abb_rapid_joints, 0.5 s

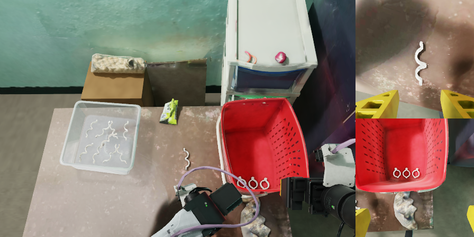R joints -13 77 99 -83 -5 -11, 278 -299 312, 49 -2 -87, -1 -100 1, 94. L joints -55 115 94 -68 -2 -74, 224 -61 84, 2 1 -100, 33 -94 0, 40. Camera 153 -1 864, 46 -2 -89, -1 -100 1
T_ROB_R: MoveAbsJ [-12.9,77.2,98.7,-82.7,-5.3,-11.1], vmax, fine, tool0;
T_ROB_R: g_MoveTo 94.4;
T_ROB_L: MoveAbsJ [-54.8,115.2,93.7,-68.0,-1.5,-74.1], vmax, fine, tool0;
T_ROB_L: g_MoveTo 39.9;

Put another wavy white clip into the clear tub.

T_ROB_L: MoveAbsJ [-55.7,115.1,91.0,-65.1,-2.8,-75.9], vmax, fine, tool0;
T_ROB_L: g_MoveTo 40.8;
